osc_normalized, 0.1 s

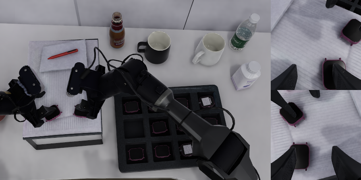R 294 126 190, 8 56 -82, 99 -12 1, 54. L 285 229 170, 35 -47 -81, -81 -59 -1, 53. Camera -14 21 933, 41 -5 -91, 1 -100 6

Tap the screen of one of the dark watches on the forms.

[-0.001, -0.001, -0.027, 0.000, 0.000, 0.000, -0.08, 0.003, -0.005, 0.053, 0.001, 0.003, 0.000, -0.08]
